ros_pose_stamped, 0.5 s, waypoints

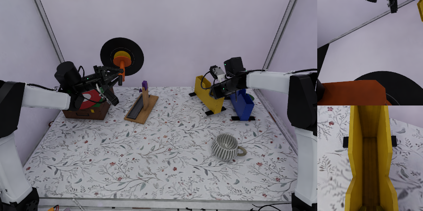R 547 -249 120, 62 26 -74, 40 -92 1, 39. L 444 166 298, 37 -92 13, 46 6 -88, 20. Camera -166 -6 654, 76 3 -65, 3 -100 -2
right_pose: {position: {x: 0.5469, y: -0.2494, z: 0.1198}, orientation: {x: -0.914, y: -0.192, z: -0.353, w: 0.066}}
right_gripper: {position: 0.0393}
left_pose: {position: {x: 0.4440, y: 0.1661, z: 0.2981}, orientation: {x: 0.029, y: 0.659, z: -0.685, w: 0.310}}
left_gripper: {position: 0.0196}

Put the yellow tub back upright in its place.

right_pose: {position: {x: 0.4847, y: -0.1758, z: 0.1090}, orientation: {x: -0.877, y: -0.324, z: -0.331, w: 0.124}}
right_gripper: {position: 0.0000}
left_pose: {position: {x: 0.4442, y: 0.1661, z: 0.2983}, orientation: {x: 0.029, y: 0.658, z: -0.685, w: 0.311}}
left_gripper: {position: 0.0000}
